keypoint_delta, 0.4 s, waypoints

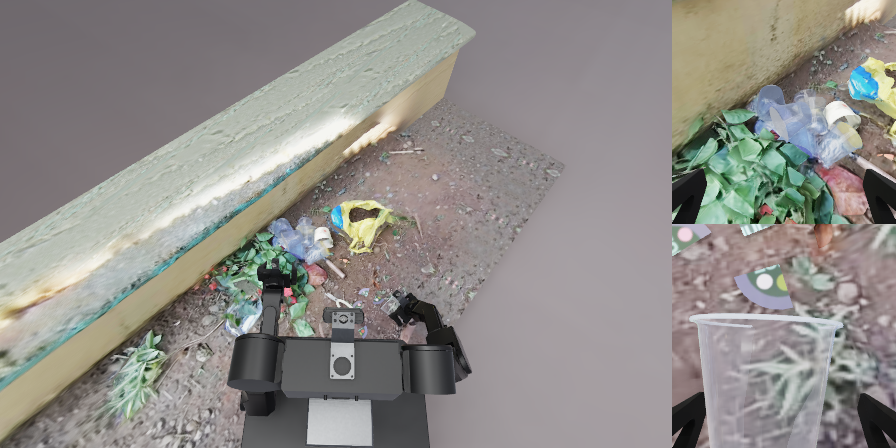R 306 1551 535, -38 85 36, 68 -1 74, 95. L -193 1271 609, 1 38 92, 100 4 -3, 99. Camera 1596, 2 85 53, 100 -2 0

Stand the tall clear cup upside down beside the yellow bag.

R537530463460459529468462534
